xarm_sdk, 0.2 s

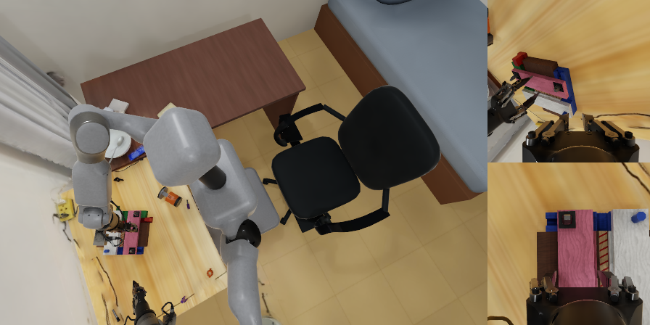R 458 -47 35, 7 13 -99, 91 -41 1, 64. L 467 180 132, 31 -68 -67, 50 71 -49, 20. Camera -7 210 1188, -13 -28 -95, -90 43 0
right.set_servo_cartesian([458.4, -47.2, 35.1, 179.6, -8.6, 65.6])
right.set_gripper_position(624)
left.set_servo_cartesian([466.7, 180.1, 131.5, -143.6, 34.2, 167.6])
left.set_gripper_position(193)

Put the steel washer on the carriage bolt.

right.set_servo_cartesian([453.4, -53.0, 58.8, 179.8, -8.4, 65.5])
right.set_gripper_position(613)
left.set_servo_cartesian([466.6, 180.0, 131.6, -143.7, 34.2, 167.4])
left.set_gripper_position(190)
